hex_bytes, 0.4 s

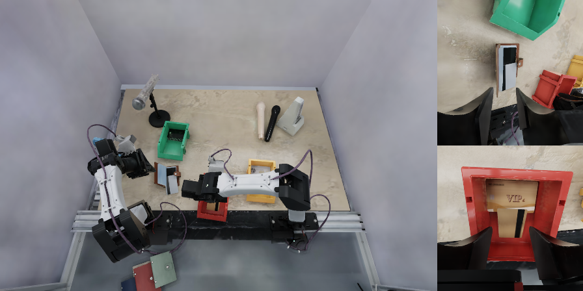R -10 892 261, 6 89 46, 100 -1 -9, 64. L -280 846 348, 37 80 48, 86 -49 15, 34. Camera 962, 1 87 48, 100 -1 0

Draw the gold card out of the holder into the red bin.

8358067728038107FD4378087FB7FD80081E8089A5
